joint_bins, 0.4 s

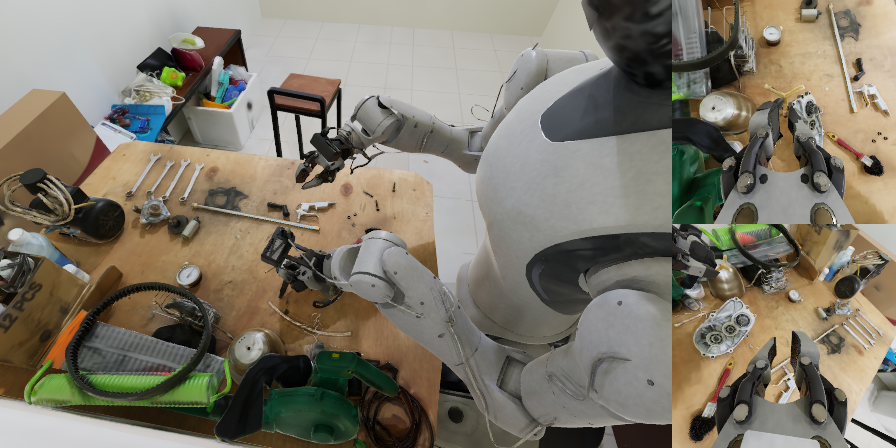R joints -81 -64 90 -116 -63 -42 41, 467 -154 233, 66 65 -38, 75 -61 26, 19. L joints 81 -92 -63 -118 96 13 -67, 456 64 191, 76 -17 -63, -20 -98 3, 6. Camera 304 355 812, 9 -57 -82, -99 -15 0

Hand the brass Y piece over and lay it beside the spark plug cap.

162 153 94 161 110 97 70 38 108 135 118 145 85 76 139 0
